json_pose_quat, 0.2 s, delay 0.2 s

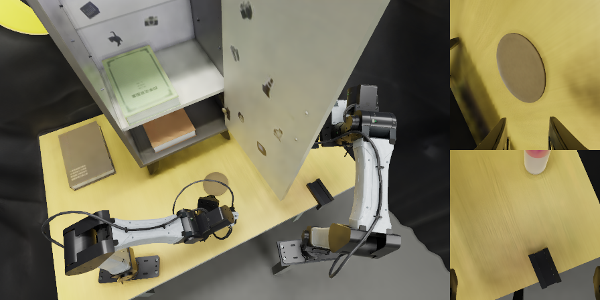R 272 -356 303, 45 0 -89, -3 -100 -2, 98. L 187 14 77, 71 -19 -68, -65 20 -73, 30. Camera -122 -19 971, 50 -3 -87, -10 -100 -2
{"right": {"position": [0.272, -0.356, 0.303], "rotation": [0.006, -0.972, 0.015, -0.233], "gripper": 0.098}, "left": {"position": [0.187, 0.014, 0.077], "rotation": [0.247, -0.550, 0.733, -0.314], "gripper": 0.030}}

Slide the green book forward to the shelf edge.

{"left": {"position": [0.205, 0.020, 0.114], "rotation": [0.252, -0.633, 0.634, -0.366], "gripper": 0.050}}
